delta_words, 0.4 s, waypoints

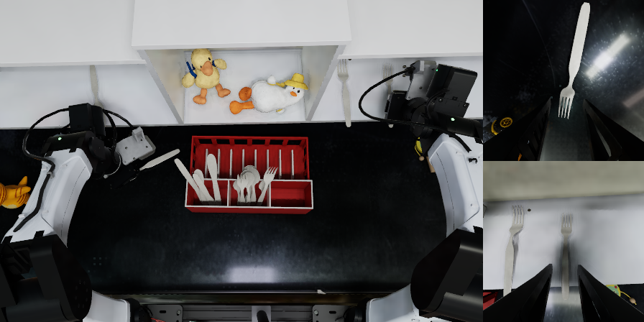R 346 709 339, 3 78 63, 100 1 -6, 33. L -291 796 205, 9 99 13, 60 5 -79, 45. Camera 848, -2 96 27, 100 2 0

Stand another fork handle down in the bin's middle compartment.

R right 0 tipaway 0 close 1 L up 2 near 10 tipaway 7 cw 6 tipright 15 open 1
